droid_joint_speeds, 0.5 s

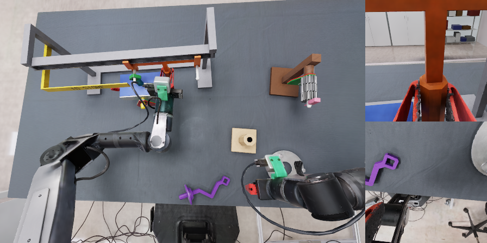R joints 26 125 -21 -10 -89 102, 177 -221 153, -13 7 -99, 5 -100 -7, 98. L joints -7 157 -67 123 84 -88, 548 73 192, 99 -10 -6, -10 -99 -4, 24. Camera 304 -8 717, 15 7 -99, -2 -100 -7

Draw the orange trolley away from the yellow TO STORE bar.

[0.00, 0.00, 0.00, 0.00, 0.00, 0.00, 0.00, 0.00, 0.01, -0.01, -0.01, -0.02, -0.02, 0.76]
